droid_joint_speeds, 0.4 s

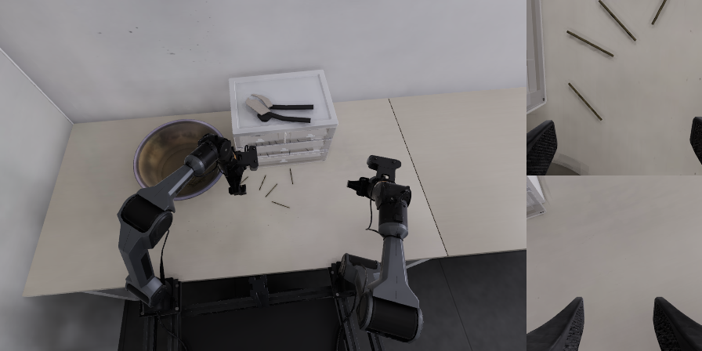R joints -12 55 -41 0 49 0, 221 -376 196, 48 -19 -86, -33 -94 2, 50. L joints -39 112 -90 -11 64 55, 321 21 132, 3 -22 -98, -100 -5 -1, 95. Camera -115 -32 988, 46 -2 -89, -9 -100 -2

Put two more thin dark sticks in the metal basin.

[0.00, 0.00, 0.00, 0.00, 0.00, 0.00, 0.49, -0.31, 0.39, -0.38, 0.14, 0.07, -0.59, 0.04]
